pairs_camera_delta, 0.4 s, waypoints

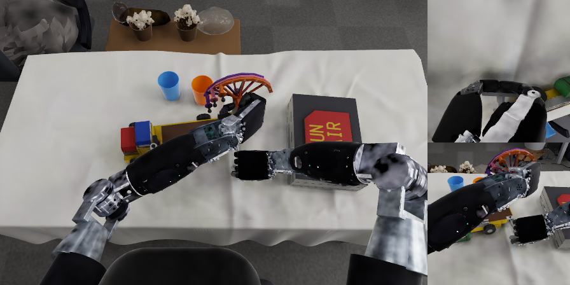R 79 84 798, -33 13 94, -94 1 -33, 0, tips 27 31 139, 16 53 137, 2 26 75, -14 30 76, -32 34 79. L 60 -92 697, -8 -57 82, 100 -8 4, 19, tips -16 28 139, -5 71 136, 6 33 70, 22 35 69, 39 39 69. Camera 772, 0 -42 -91

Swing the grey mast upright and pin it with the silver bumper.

R: position x=-1 y=-1 z=+1 rotation rx=+0.1 ry=+0.0 rz=+0.0 thumb thumb_x=+0 thumb_y=+0 thumb_z=+0 index index_x=+0 index_y=+0 index_z=+0 | L: position x=+0 y=+1 z=+1 grip=-19 thumb thumb_x=+0 thumb_y=+0 thumb_z=+0 index index_x=+0 index_y=-1 index_z=+0
